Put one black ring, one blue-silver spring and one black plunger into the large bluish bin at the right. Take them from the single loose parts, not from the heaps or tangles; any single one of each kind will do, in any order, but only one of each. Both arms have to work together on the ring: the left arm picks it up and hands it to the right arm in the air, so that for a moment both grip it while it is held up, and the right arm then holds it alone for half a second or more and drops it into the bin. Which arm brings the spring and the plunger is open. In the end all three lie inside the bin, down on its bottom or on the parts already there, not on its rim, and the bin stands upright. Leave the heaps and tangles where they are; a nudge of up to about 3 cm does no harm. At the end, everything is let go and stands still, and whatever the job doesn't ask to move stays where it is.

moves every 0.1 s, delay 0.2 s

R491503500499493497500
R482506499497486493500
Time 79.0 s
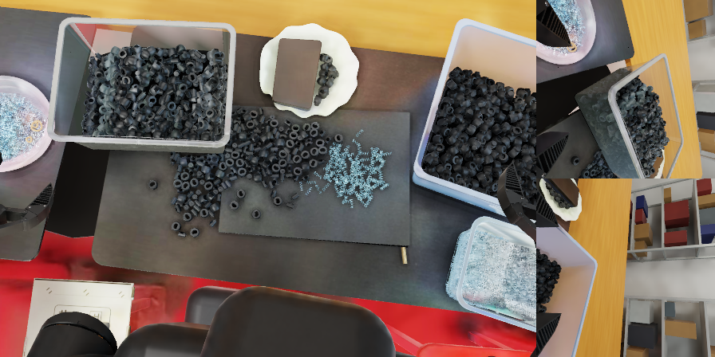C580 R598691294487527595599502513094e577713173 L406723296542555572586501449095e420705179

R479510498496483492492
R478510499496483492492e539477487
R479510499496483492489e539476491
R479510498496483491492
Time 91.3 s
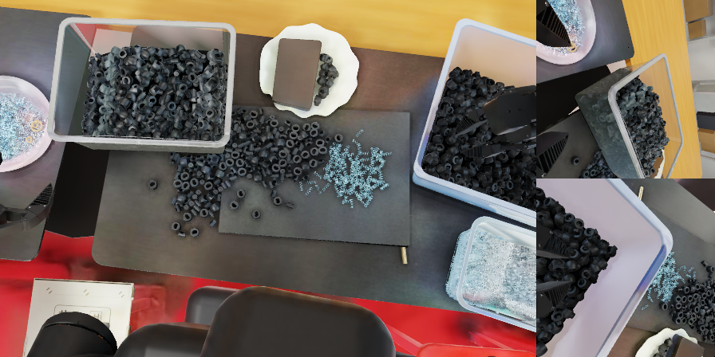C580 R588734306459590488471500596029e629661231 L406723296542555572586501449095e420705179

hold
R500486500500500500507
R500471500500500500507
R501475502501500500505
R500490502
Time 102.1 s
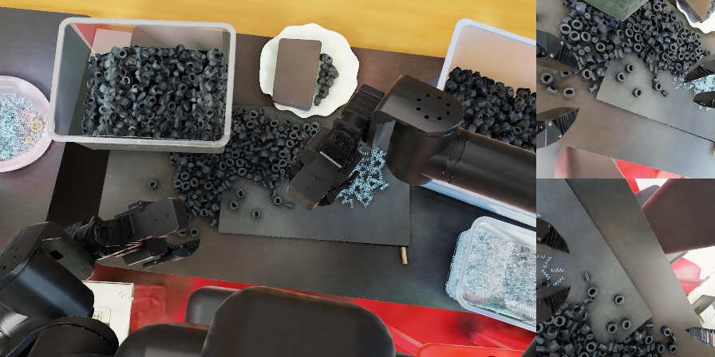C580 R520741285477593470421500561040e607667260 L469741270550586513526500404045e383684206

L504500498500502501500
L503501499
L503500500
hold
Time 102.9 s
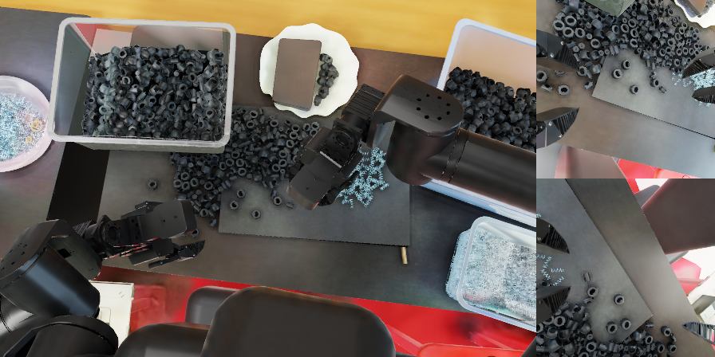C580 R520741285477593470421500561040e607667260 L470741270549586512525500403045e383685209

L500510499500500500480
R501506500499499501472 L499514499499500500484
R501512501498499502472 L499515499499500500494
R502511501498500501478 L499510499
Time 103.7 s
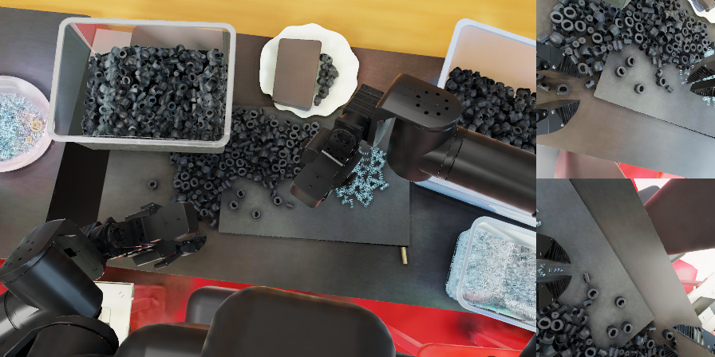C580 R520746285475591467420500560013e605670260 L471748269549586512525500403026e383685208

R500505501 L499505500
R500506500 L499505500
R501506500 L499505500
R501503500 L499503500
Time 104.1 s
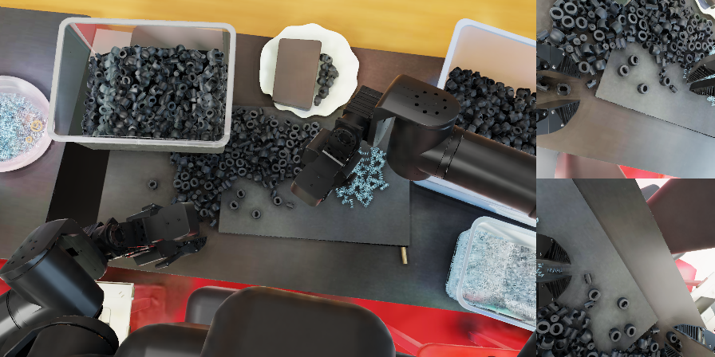C580 R520749286475591466420500560013e605671260 L470750269549586512525499403026e383685208

L499502500
R501502500499501500487 L500501500500500500484
R501502500499501500487 L500501500500500500484
R501502501500500500492 L499501500500500500488
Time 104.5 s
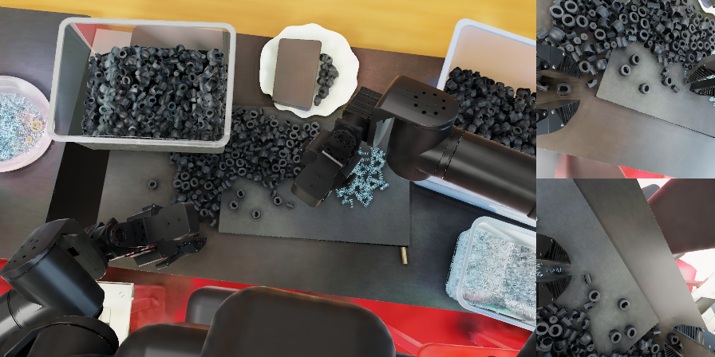C580 R520749285474590466420500560008e605671260 L470750269549586512525499403022e383685208

R501502501 L499501501500500500495
R501502501 L499501500500500500495
R501502501 L499501500500500500495
R501502500 L499501500500500500504
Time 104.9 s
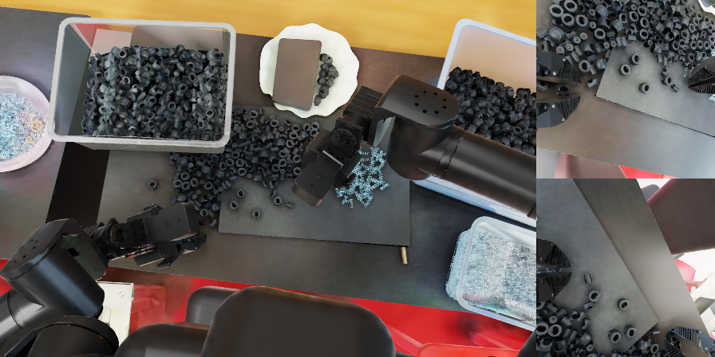C580 R520749285474590466420500559005e605671260 L471750269550586512524499403015e383684208

R501502500
R501496501 L499495500
R501490501 L499489500
R501485501 L502483500
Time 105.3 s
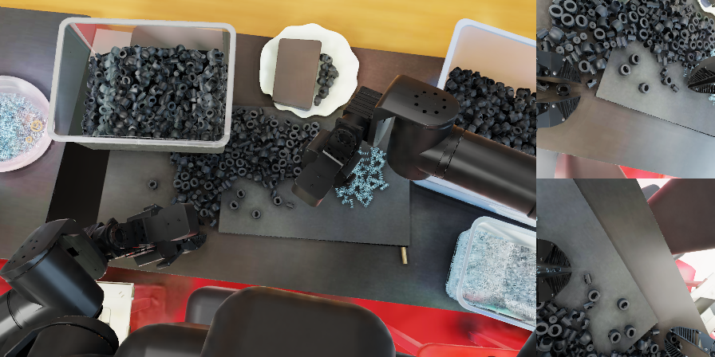C580 R520749285474590466420500559005e605671260 L470750269549586512525499403015e383684208

R501483502 L503482500
R501488501 L503487501
R501489502 L504489504
R501489501 L506488507
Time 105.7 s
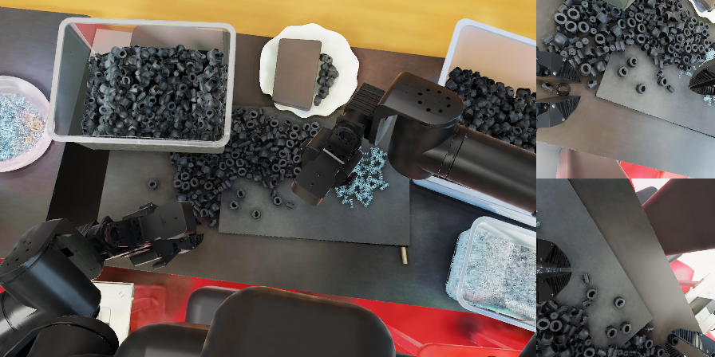C580 R520744285475590466420500559005e606669260 L470745269549586512525499403015e383685209

R501487502 L507485509
R501487502 L507485509
R501486502 L507485509e500504522
R501489502 L506488507e500502519
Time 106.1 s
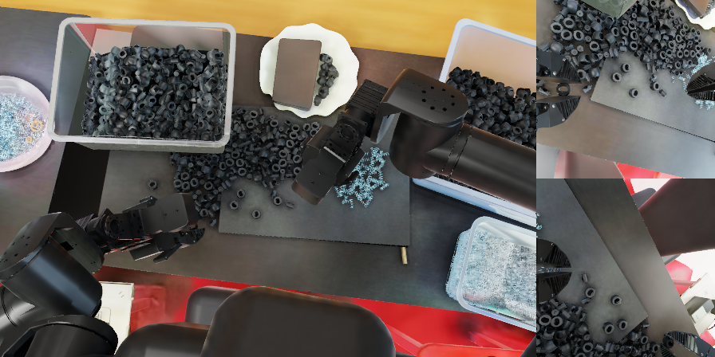C580 R520740285475590466420500559005e606668260 L471741272549586512525499403015e383687213

R501494502 L503493506
R502498501 L503497501
R502498501 L502498499
R501498501 L502498499
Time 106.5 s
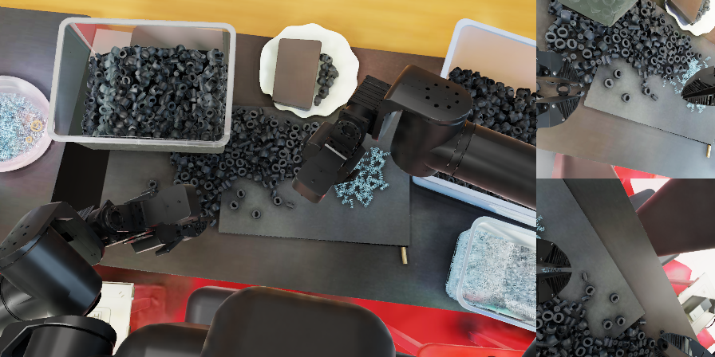C580 R520737285475590466420500559005e607667260 L472739274549586512525499403015e383688218

L502498499
L502498499
hold
hold
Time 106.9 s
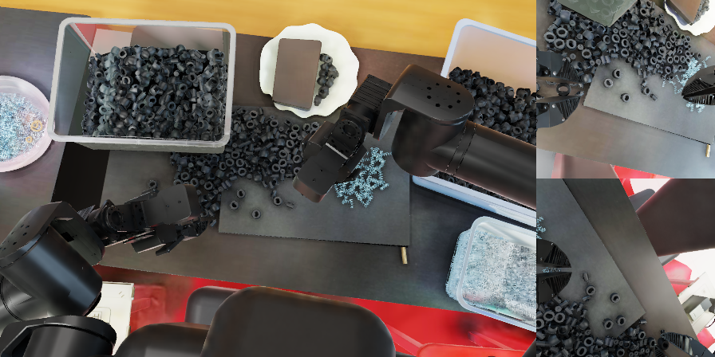C580 R520737286474590466420500560005e607666260 L472738274549586512525499403015e383688218

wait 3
R509481504500505500496
R518461508500510500496
R522451512501511500496
R521452511501510500496
R527457513501511500496
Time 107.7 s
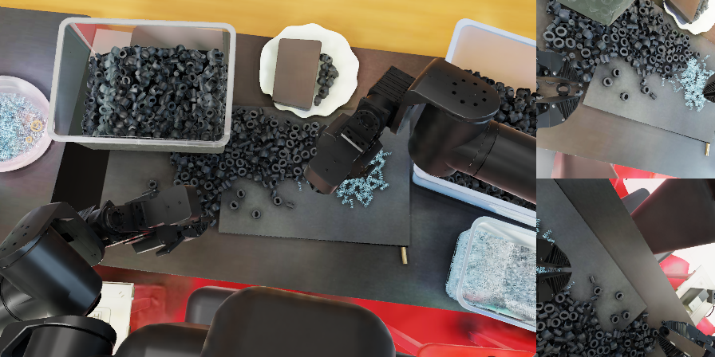C580 R526725287471590468427501568005e613661256 L473738274550586512524499403015e383688218

R532462516501511501496
R534474516501510500496
R532483515501508500496
R530488514500507500496
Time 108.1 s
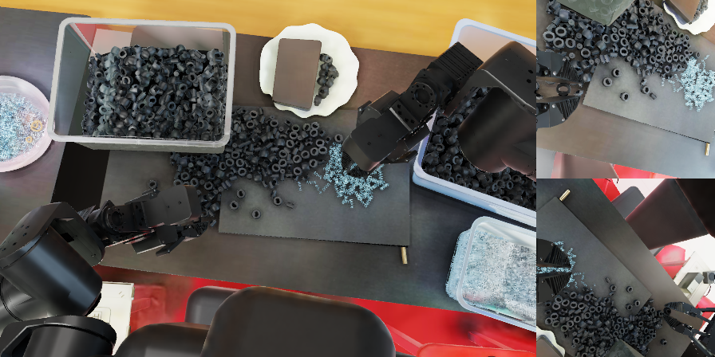C580 R539710293467590473438500578005e621654249 L473738274550586512524499403015e383688218

R531492515500507500496
R532496515500506500496
R532498514500506500496
R533499515500506500496
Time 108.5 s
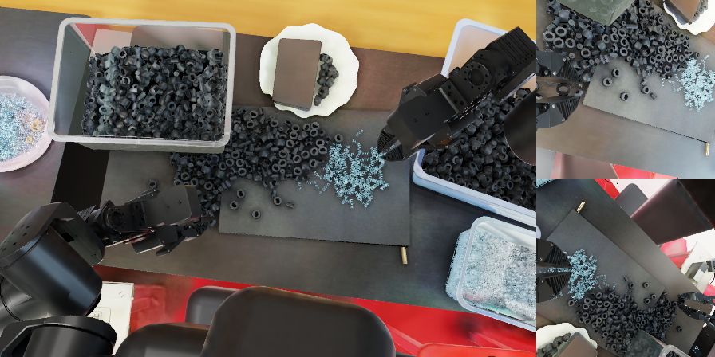C580 R551706297464590476445500584005e625652243 L473738274550586512524499403015e383688218

R534500515500506500496
R533501514500506500496
R533502514500506500496e505494492
R533502515500506500496e504494494
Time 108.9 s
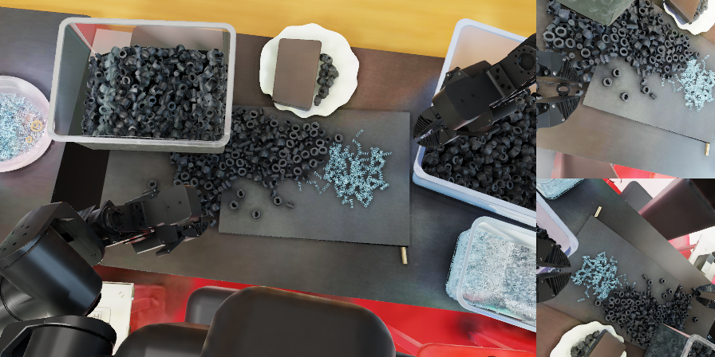C580 R565706303463590479453500588005e627651239 L473738274550586512524499403015e383688218

R534502515500507500496
R532508513500507500496
R531514513500507500496
R529517512500506500496
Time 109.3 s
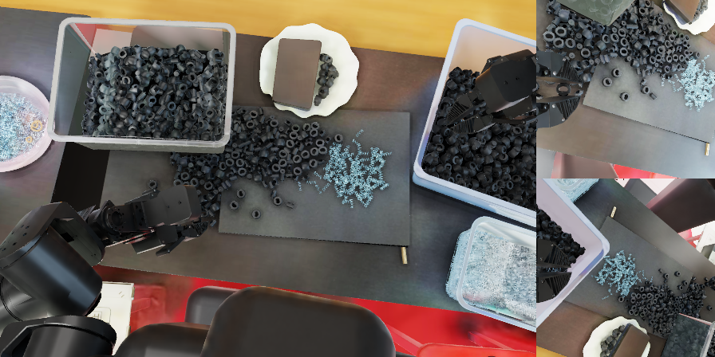C580 R578706308461590483461500592005e629650236 L473738274550586512524499403015e383688218

R522525509500505500496
R516534506500504500496
R511536502
R507536502499502500496
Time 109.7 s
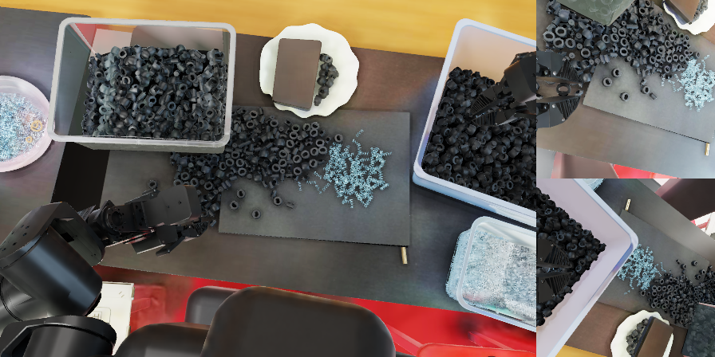C580 R588716312459590487468499595005e628652236 L473738274550586512524499403015e383688218

R505537502
R504535500499502499496
R502523500
R500516499
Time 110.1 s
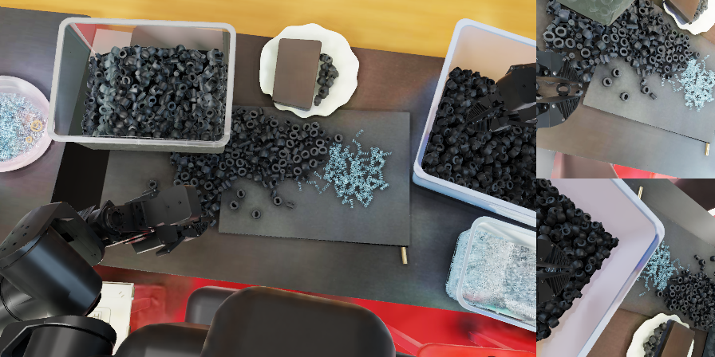C580 R590729313459590488470499596005e627656237 L473738274550586512524499403015e383688218

R500516500
R499512499499500500526
R499505499499500500526
R499501500500499500522
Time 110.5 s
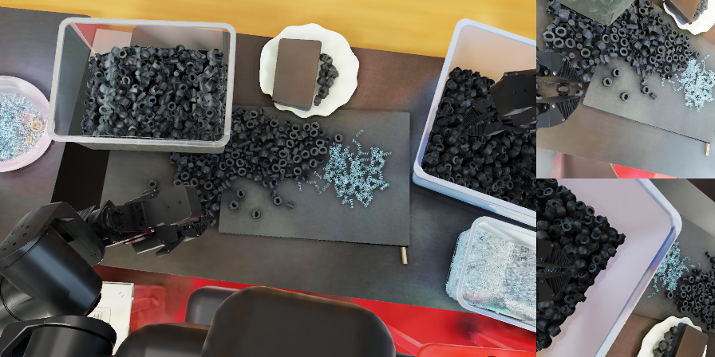C580 R591734313459591488471500596008e627658238 L473738274550586512524499403015e383688218

R499501500500499500509
hold
hold
hold
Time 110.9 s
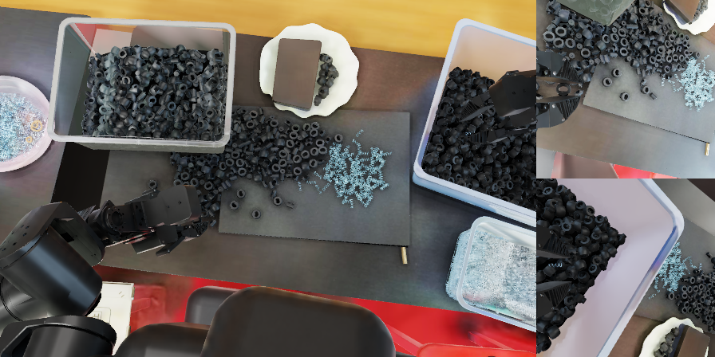C580 R590734313459590488471500596029e626658238 L473738274550586512524499403015e383688218

hold
R500486499500500500506
R500471499500500500506
R501476502501501501505
R500490502
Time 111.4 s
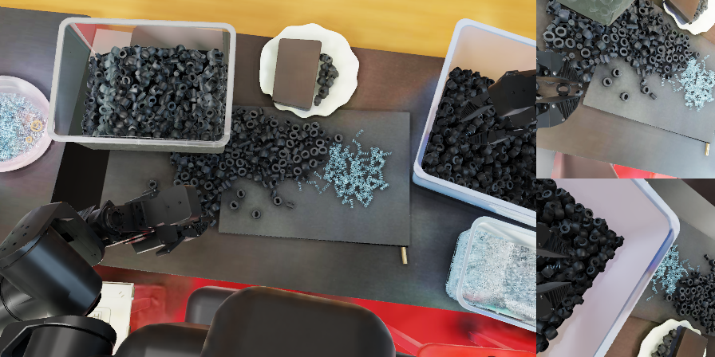C580 R590730312460590486470501595034e627658238 L473738274550586512524499403015e383688218

hold
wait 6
L504501498499500498500e501502499
L517502494497500493500e505508495
L533502490495499486500e512515489
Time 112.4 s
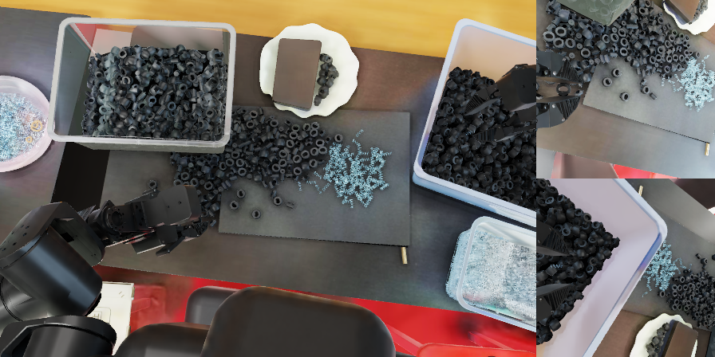C580 R590727312459590488471500596035e628656237 L474738274551585511524499403015e384689217

L550499486492498479500e518522484
L561492486490496473500e524526480
L567480491489494468500e529528476
L566468499489490464500e534527472
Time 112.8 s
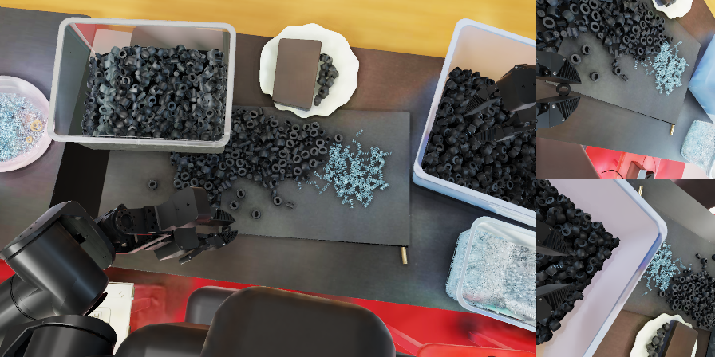C580 R590727312459590488471500596035e628656237 L493736268573569504523482404015e390695211

L560458510488485462500e537525470
L548453520486482461500e540522471
L532453531486480463500e541519473
L517459538486478466500e540515475
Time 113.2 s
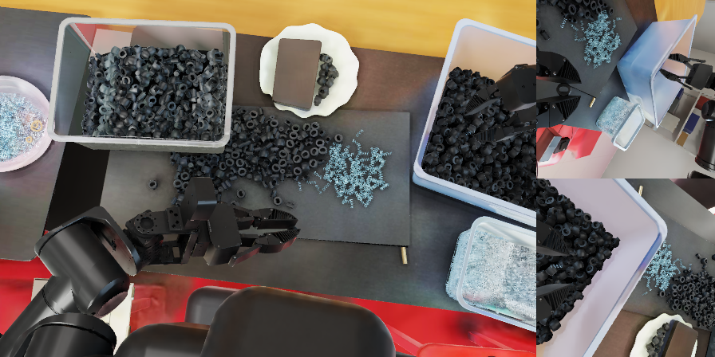C580 R590727312459590488471500596035e628656237 L518718270597522512522452415015e404705200

L504468539486479470500e537511478
L496480536487482476500e532507482
L493490529489486483500e525505487
L495496517493491490500e515502492
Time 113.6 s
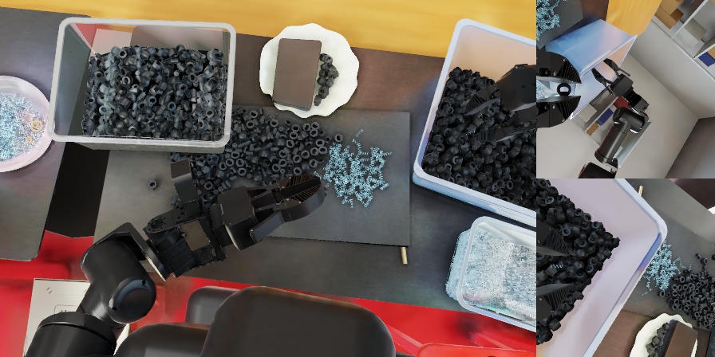C580 R590727312459590488471500596035e628656237 L521702286591486540518428433015e417710191

L498500506497496496500e506500496
L500502501
L500502500
hold
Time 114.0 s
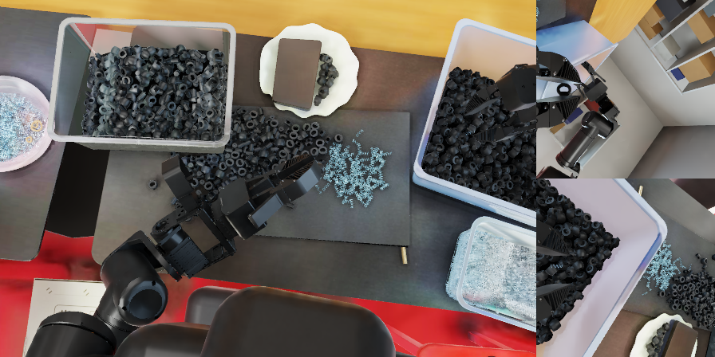C580 R590727312459590488471500596035e628655236 L520701290586481548517423439015e422711189

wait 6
R497478499502500502500
R494456498505501504500
R486447497507502505500
R479451492507501506500
R471467487510501509500
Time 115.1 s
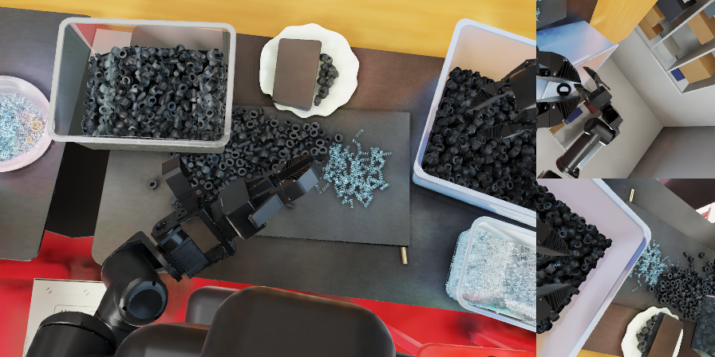C580 R588714312454589493474494596035e630652231 L520701290586481548517422439015e422711188

R469481486513503511500
R481495487507501507500
R479499487505500506500
R471499487508502508500
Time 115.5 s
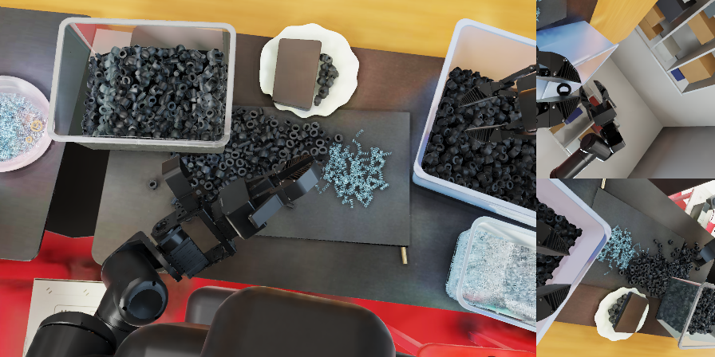C580 R577704307444583507478477595035e634649220 L520701290586481548517422439015e422711188

R472500483508502508500
R471501482507501508500
R468501482508501509500
R469502482507501508500
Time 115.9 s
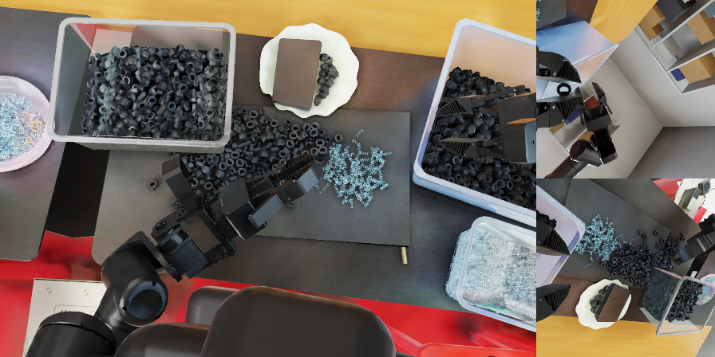C580 R566703304436574520485463592035e635649212 L520701290586481548517422439015e422711188

R470502482508502508505
R468501481509502509505
R470502481507501508500
R469503482507501508500
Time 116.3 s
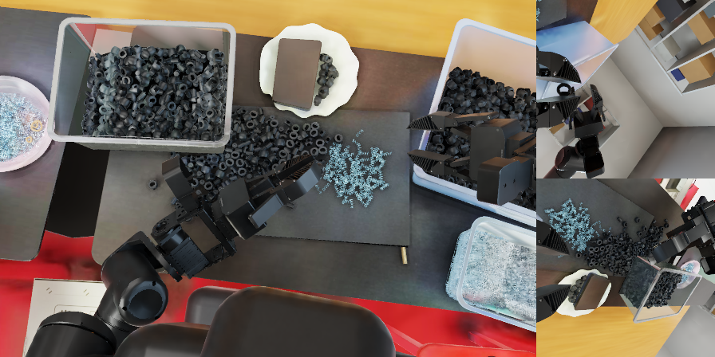C580 R554703298429562532494449586039e636648205 L520701290586481548517422439015e422711188

R467502484507501508500
R469503483505500507500
R474504489503500503500
R478505493
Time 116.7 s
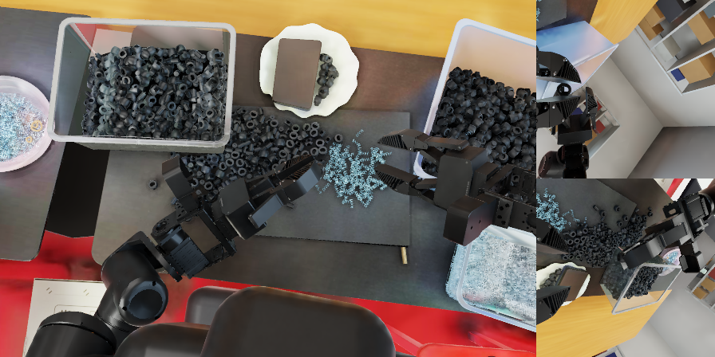C580 R542703293424550540502439579040e636648203 L520701290586481548517422439015e422711188

R481503494
R485502495
R487502496
R489502497
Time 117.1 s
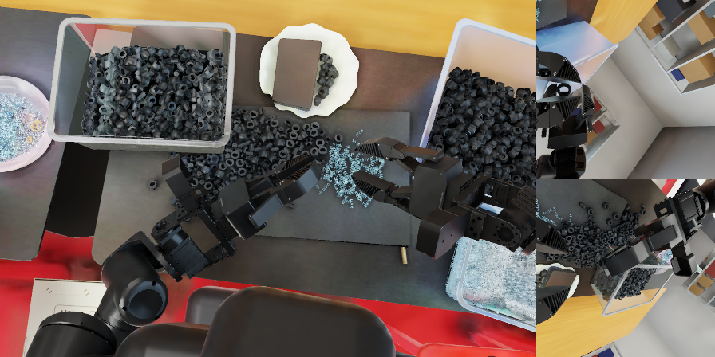C580 R535704292424550541502439579040e636650205 L520701290586481548517422439015e422711188

R491502497
R492502497
R492502498
R492502498
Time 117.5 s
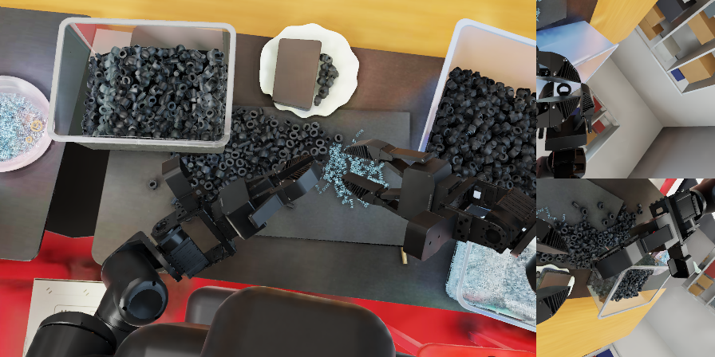C580 R531704291424550541502439579040e636651207 L520701290586481548517422439015e422711188

R493502498
R496501498
R498501498
R499501499
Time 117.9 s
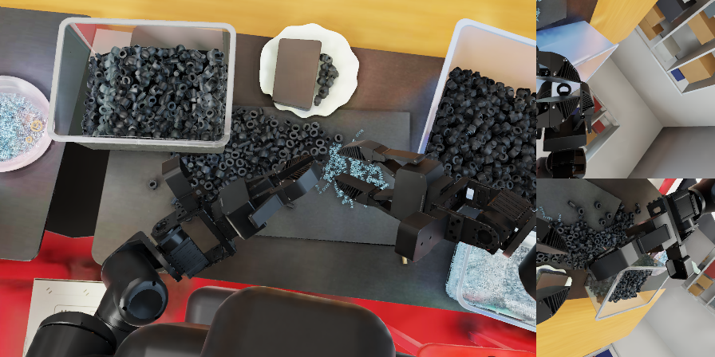C580 R529705291423550541502439579040e635652209 L520701290586481548517422439015e422711188

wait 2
R494500498500500500493
R489499497500500500493
R487498496499499501494
R493498498
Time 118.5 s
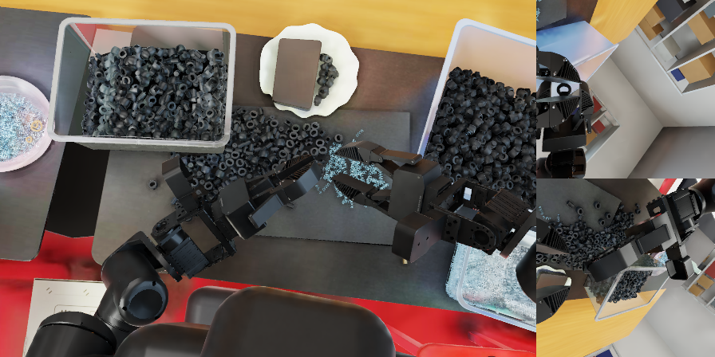C580 R527705291424550541502439579036e635652210 L520701290586481548517422439015e422711188

R495498500
R494498500
R492497499
R495497499
